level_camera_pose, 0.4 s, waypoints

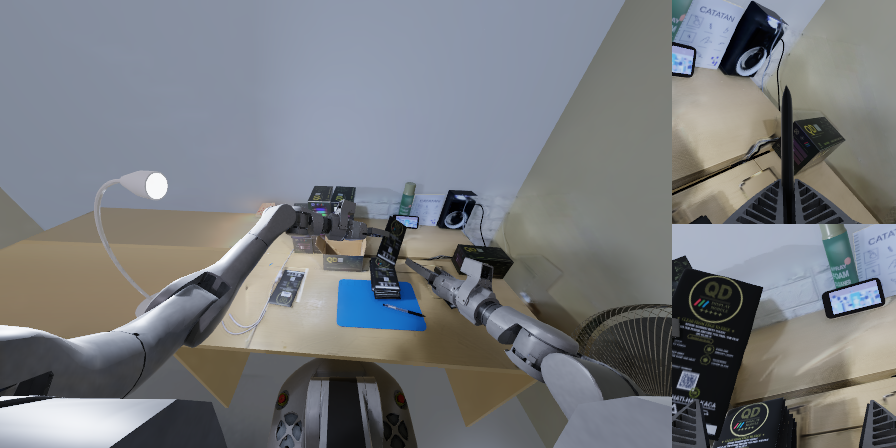R 302 474 471, -17 34 93, 93 36 4, 111. L 187 415 574, 89 35 28, 44 -59 -67, 4. Base. Camera 644, 0 54 84, 100 0 0
R576618368483534593593536504111 L547604394589535528544441433004 B500500500

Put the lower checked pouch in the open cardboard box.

R604629358480564574598511517112 L534602398575563520545473415000
